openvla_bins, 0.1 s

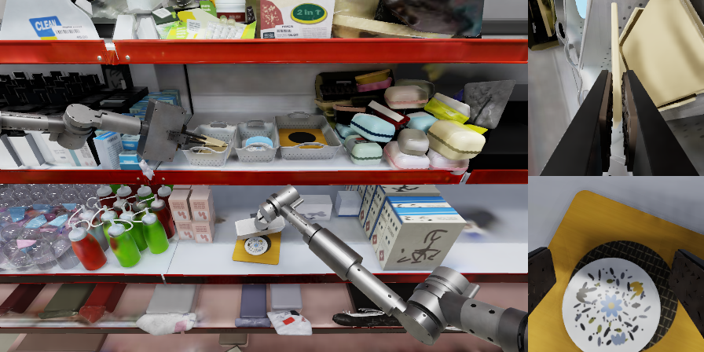R -33 207 899, -14 40 91, 96 -15 22, 77. L -190 -110 749, 66 6 75, -35 91 24, 5. Base. Camera 715, 0 -83 -55

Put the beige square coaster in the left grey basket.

128 128 128 128 128 128 255 130 130 126 127 129 128 54 128 128 128
